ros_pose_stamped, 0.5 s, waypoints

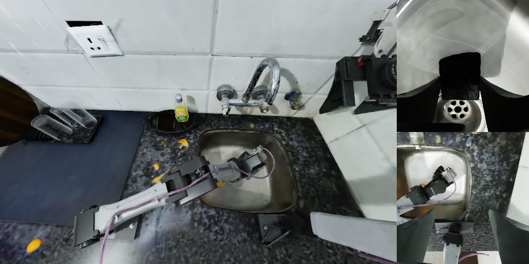R 274 -355 297, 43 0 -90, 0 -100 0, 87. L 257 -258 -191, 39 -51 -76, -79 -61 0, 61. Camera 53 2 543, 51 1 -86, 1 -100 0
right_pose: {position: {x: 0.2740, y: -0.3554, z: 0.2967}, orientation: {x: 0.975, y: -0.001, z: 0.222, w: 0.002}}
right_gripper: {position: 0.0870}
left_pose: {position: {x: 0.2566, y: -0.2585, z: -0.1912}, orientation: {x: 0.843, y: -0.414, z: 0.308, w: 0.154}}
left_gripper: {position: 0.0608}

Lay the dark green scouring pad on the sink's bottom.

right_pose: {position: {x: 0.2740, y: -0.3554, z: 0.2969}, orientation: {x: 0.975, y: -0.001, z: 0.222, w: 0.002}}
left_pose: {position: {x: 0.2630, y: -0.2686, z: -0.1892}, orientation: {x: 0.835, y: -0.413, z: 0.327, w: 0.155}}
left_gripper: {position: 0.0542}
